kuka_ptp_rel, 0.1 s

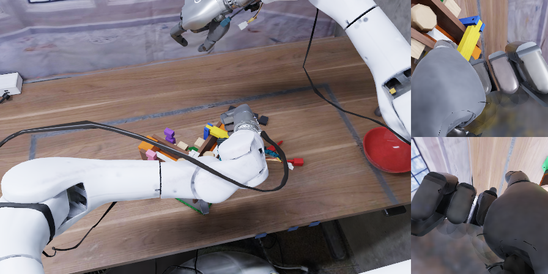R joints 13 -30 -43 -69 -32 51 47, 656 -17 366, 29 7 -95, -51 -83 -22, 25, tips -31 -140 247, -30 -176 249, -8 -135 151, 11 -139 143, 32 -146 135. L joints -15 23 101 -116 71 25 -70, 508 -73 170, 45 44 -78, 73 -68 4, 31, tips -22 147 241, -21 185 240, 0 141 147, 18 144 139, 35 150 128. Camera 48 86 883, 55 -12 -83, -21 -98 0

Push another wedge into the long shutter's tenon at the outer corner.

R: GRIP(24.5)
L: PTP_REL {A1 -1.31, A2 -0.47, A3 0.91, A4 -0.45, A5 -1.04, A6 1.25, A7 -0.45}
L: GRIP(41.1)
